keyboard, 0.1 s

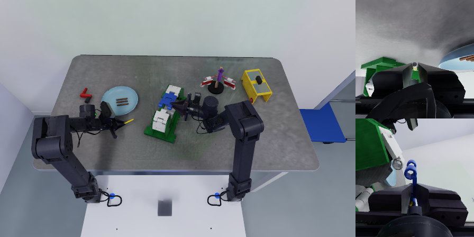R -10 774 553, -95 0 31, 7 -97 21, 6. L -259 882 503, 68 61 41, -51 -1 86, 7. Camera 928, 2 85 52, 100 -2 0

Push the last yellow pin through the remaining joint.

R> x6 L> d7 r12 s2 i1 e4 x7
